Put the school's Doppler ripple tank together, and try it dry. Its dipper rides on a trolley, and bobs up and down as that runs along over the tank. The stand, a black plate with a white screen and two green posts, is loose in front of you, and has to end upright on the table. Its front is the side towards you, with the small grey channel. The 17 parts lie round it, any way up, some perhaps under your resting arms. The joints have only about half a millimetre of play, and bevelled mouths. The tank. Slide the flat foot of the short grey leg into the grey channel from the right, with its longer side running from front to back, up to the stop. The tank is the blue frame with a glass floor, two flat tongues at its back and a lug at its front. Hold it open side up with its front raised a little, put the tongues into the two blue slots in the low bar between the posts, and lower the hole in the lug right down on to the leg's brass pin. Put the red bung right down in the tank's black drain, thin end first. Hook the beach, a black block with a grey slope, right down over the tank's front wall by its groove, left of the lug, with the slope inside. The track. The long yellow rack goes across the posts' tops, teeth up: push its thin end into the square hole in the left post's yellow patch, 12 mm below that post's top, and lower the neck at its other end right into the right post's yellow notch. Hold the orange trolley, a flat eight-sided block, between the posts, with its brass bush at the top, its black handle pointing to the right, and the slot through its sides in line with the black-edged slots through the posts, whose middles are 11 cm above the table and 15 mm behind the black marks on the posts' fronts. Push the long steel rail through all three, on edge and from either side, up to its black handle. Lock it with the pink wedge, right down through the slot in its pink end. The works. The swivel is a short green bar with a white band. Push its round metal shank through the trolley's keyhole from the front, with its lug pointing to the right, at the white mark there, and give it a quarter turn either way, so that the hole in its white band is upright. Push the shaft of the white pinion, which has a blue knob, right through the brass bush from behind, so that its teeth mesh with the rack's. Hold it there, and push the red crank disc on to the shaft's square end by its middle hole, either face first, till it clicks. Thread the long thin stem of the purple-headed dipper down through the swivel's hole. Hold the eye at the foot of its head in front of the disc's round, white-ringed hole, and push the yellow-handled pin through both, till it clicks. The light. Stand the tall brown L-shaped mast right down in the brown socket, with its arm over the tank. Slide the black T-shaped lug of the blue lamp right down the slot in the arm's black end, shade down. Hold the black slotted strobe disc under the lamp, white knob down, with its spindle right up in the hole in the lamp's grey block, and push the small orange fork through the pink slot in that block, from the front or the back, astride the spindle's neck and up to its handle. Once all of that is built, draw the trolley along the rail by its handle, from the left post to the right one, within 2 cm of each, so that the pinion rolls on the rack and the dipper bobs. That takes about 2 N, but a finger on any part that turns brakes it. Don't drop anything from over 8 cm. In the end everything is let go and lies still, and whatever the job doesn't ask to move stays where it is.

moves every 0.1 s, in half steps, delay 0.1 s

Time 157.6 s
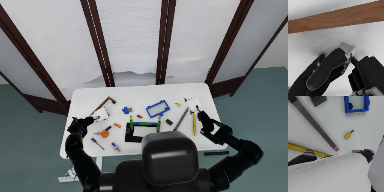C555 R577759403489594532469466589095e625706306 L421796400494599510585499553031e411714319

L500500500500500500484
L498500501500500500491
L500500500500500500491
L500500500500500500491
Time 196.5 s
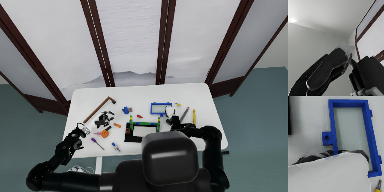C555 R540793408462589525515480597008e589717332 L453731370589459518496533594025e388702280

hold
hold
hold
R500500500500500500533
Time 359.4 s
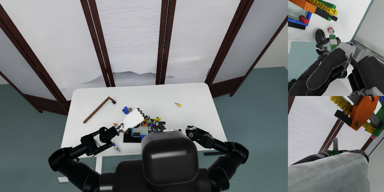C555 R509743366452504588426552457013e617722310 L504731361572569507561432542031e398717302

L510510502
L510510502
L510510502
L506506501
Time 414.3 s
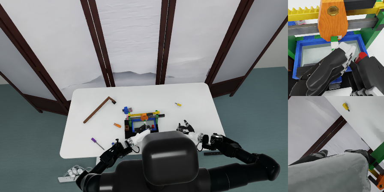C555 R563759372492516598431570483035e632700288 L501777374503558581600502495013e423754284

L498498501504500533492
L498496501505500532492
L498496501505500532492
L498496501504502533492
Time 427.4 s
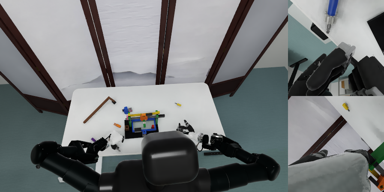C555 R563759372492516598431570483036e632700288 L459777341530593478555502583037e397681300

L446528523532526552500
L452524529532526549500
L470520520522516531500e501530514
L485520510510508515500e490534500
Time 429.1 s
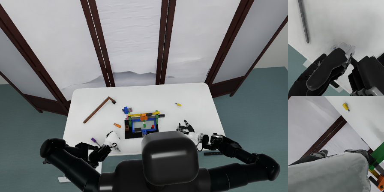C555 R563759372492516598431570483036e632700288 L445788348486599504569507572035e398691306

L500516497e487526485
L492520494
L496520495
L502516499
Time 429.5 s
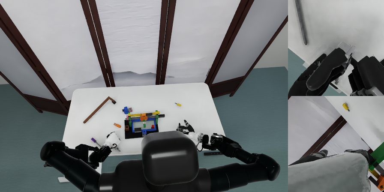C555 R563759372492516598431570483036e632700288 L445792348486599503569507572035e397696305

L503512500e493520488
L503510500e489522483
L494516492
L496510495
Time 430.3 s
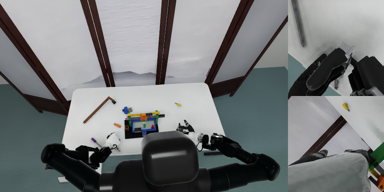C555 R563759372492516598431570483036e632700288 L445794348486599503569507572035e396700304

L502500499500502500468
L500500500500500500490
L500500500500500500490
L500500500500500500490
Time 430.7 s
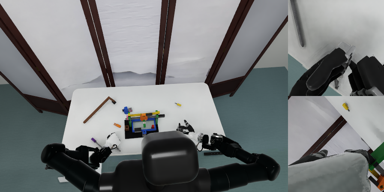C555 R563759372492516598431570483036e632700288 L445794348486599503569507572015e396699303

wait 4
L504458502500502500490
L508416506502506499490
L518394529506512498490
L524396545506516498490
L531398554507520496490
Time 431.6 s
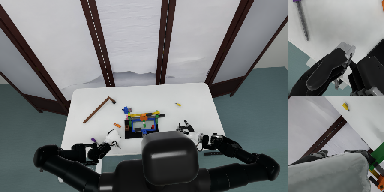C555 R563759372492516598431570483036e632700288 L449780350488599504575507566015e394691298

L534402557509520498490
L540416568509520498490
L549426573507520496490
L550448568506518498490
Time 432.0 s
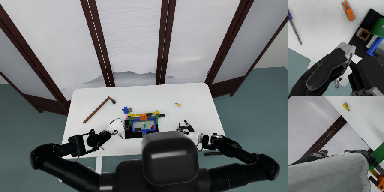C555 R563759372492516598431570483036e632700288 L457762362491599509584503555015e395684298

L546466560504516499490
L546476553503516497490e524506542
L529484533502510499490e512508524
L524492529500508500490
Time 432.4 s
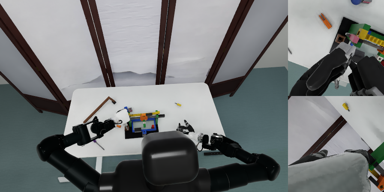C555 R563759372492516598431570483036e632700288 L466754374494599513589499545015e400682306

L535486543502512499490
L546478553503514497490
L529486533502510499490
L529486533502510499490
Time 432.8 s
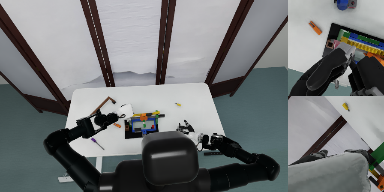C555 R563759372492516598431570483036e632700288 L472752382496599514593498538015e405683312

L538482546502512499490
L547478555503514497490
L531488532503510497490
L531494534502510499490
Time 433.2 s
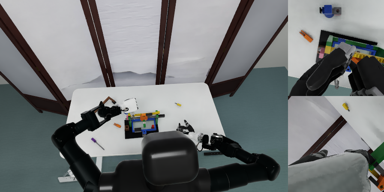C555 R563759372492516598431570483036e632700288 L479748391498599516595497530015e411684319

L539496548502512499490
L546496550503512497490
L544516544502514499490
L541532544502514499490
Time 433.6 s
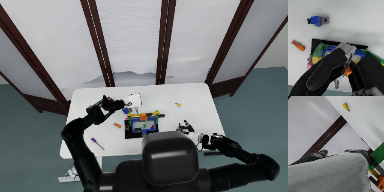C555 R563759372492516598431570483036e632700288 L486747401501598518597495522015e419686325

L537536539502512499490
L526522523499508498490
L521522514499506498490
L520524515502506499490
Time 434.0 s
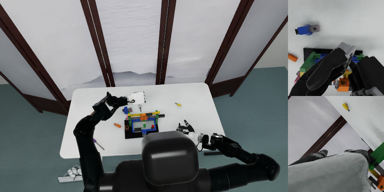C555 R563759372492516598431570483036e632700288 L491752408503598519599494515015e429693330

L520526512500506500490
L516520510500506500490
L515516509
L511512507499502498490
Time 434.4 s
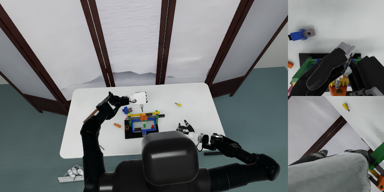C555 R563759372492516598431570483036e632700288 L494756411504598519599494511015e434697332

L509508495
L508506488502502499490
L504506486e494484499
L500506490e497484500
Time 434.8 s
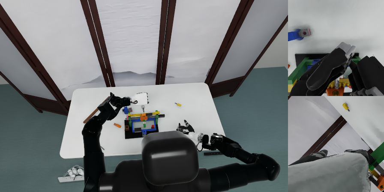C555 R563759372492516598431570483036e632700288 L496758409505598519599493510015e435698333

L502498496
hold
hold
hold
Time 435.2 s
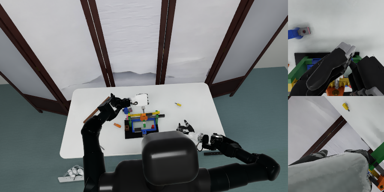C555 R563759372492516598431570483036e632700288 L497759409505598520599493510015e435696333

L499500498
L502500496500500503490
L501500494499500506490
L501498494
L499498493
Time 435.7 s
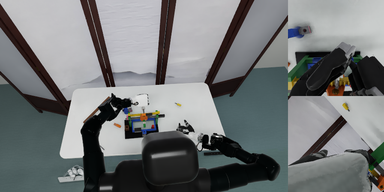C555 R563759372492516598431570483036e632700288 L497759408503598519599495510015e435695333

L499500493
L499500493
L499500493
L498502491
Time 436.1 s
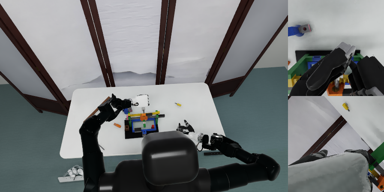C555 R563759372492516598431570483036e632700288 L497759406503598520599495510015e434694332

L500502490
L501502492e502488499
L502502496e506490501
L503502497
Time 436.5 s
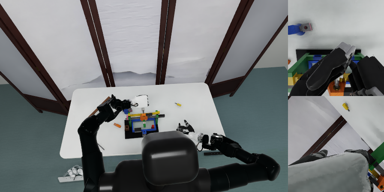C555 R563759372492516598431570483036e632700288 L496758405503598520599495510015e433693332

L505502496
L503502497
L503502497
L503502497
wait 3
L502502496501500502490
L502500493
L501500489
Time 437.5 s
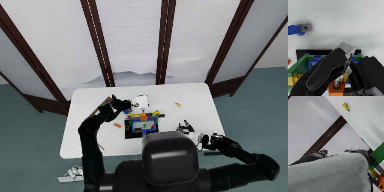C555 R563759372492516598431570483036e632700288 L497759405502598520599496510015e433692332

L496498493
L493498498501498502490
L493496498
L493496498503498503490
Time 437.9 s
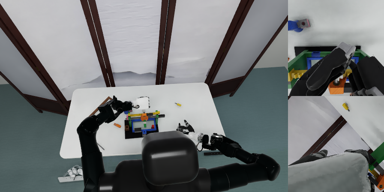C555 R563759372492516598431570483036e632700288 L498759402502598519600496509015e432691331

L492496499
L494498499
L496498501
L496500501
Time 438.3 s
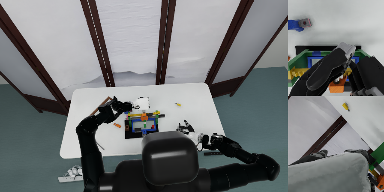C555 R563759372492516598431570483036e632700288 L498759402501598520600497509015e432690331

L496500501
L496500501
L496500501
L496500501
L496500501
hold
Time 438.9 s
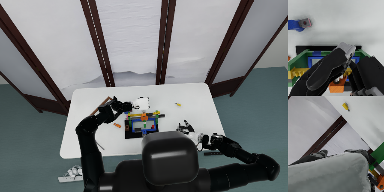C555 R563759372492516598431570483036e632700288 L498759401501598520600497509015e432690331

hold
hold
hold
hold
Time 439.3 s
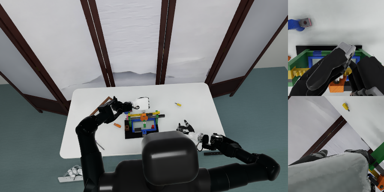C555 R563759372492516598431570483036e632700288 L497759401501598520600497509015e431690331

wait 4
L502500496498500504490
L502502490498500507490
L507502487498502507490
L507502484498502507490
L506500485498502507490
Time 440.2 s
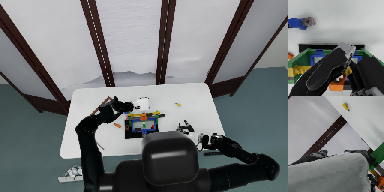C555 R563759372492516598431570483036e632700288 L497759400497598519599502510015e432688331

L507500487498502507490
L505500491
L505502493
L505502493
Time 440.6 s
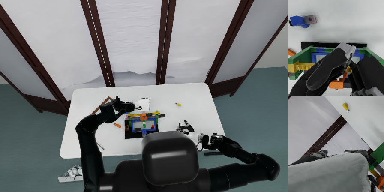C555 R563759372492516598431570483036e632700288 L497759399493598519599505510015e433687331

L505502493
L503502495
L505502496
L503500497
hold
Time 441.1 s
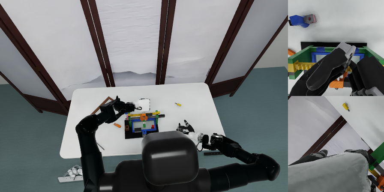C555 R563759372492516598431570483036e632700288 L497759398493598518599506510015e433687331

hold
hold
R503504495510494490521
R507508489519488479521
R510512481529480469511
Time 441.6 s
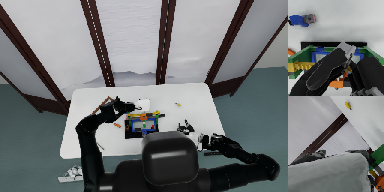C555 R563759372490511599435575485048e632699288 L497759398493598518599506510015e433687331

R511512478537474460500
R509512477538472458500
R505508478540470460500
R505506481540468460500
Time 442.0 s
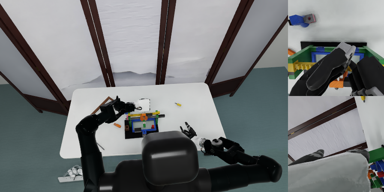C555 R564760368469489595462593499053e632698286 L498759398493598518599506509015e433687331

R506506482538468458500
R507506487538468458500
R506506488540466460500
R504508489540466460500
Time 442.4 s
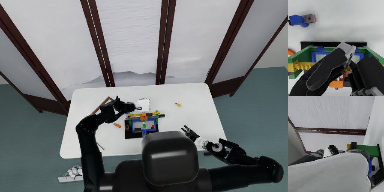C555 R564761364441476577490597522053e633697285 L498759398493598518599506509015e433687331

R505508491538466461500
R505508493538464461500
R505508496540464460500
R505508496541464462500
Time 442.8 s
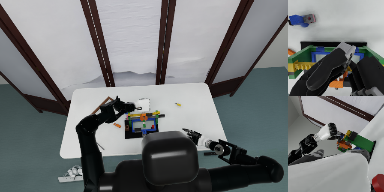C555 R565763362416479550508586550053e633697286 L498759398493598518599506509015e433687331

R503508497539464463500
R503510500539464463500
R501508502541462464500
R501510502539460466500
